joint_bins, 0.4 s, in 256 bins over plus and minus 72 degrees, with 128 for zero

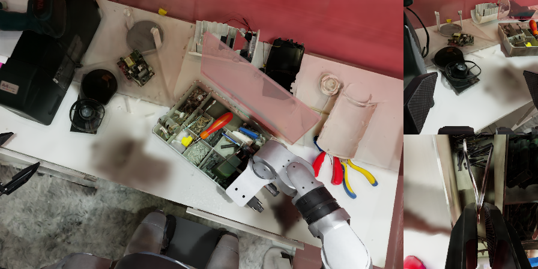R joints -103 -58 96 3 13 -17 73, 272 -108 33, -6 3 -100, 46 89 0, 7. L joints 33 56 80 -1 -45 36 -83, 165 355 163, 85 -43 -28, -45 -89 2, 82. Camera 156 -17 760, 23 7 -97, 30 -96 0

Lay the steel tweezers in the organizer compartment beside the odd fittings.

128 129 128 129 128 128 128 67 128 128 128 128 128 128 128 255
